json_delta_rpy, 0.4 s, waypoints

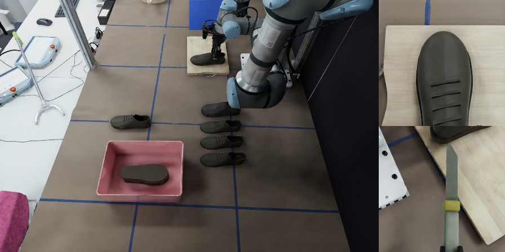R 153 -252 100, 12 23 -97, 88 -47 0, 17. L 291 -42 59, 17 1 -99, 4 -100 0, 75. Camera 382 1123 1031, 2 -57 -82, -100 -3 -1

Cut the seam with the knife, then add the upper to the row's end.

{"right": {"position": {"x": 0.0, "y": 0.1, "z": 0.1}, "rotation": {"roll": -0.1, "pitch": 0.0, "yaw": 0.0}, "grip": 0.00}, "left": {"position": {"x": 6.4, "y": 0.0, "z": 6.2}, "rotation": {"roll": 0.0, "pitch": -0.1, "yaw": -0.2}}}
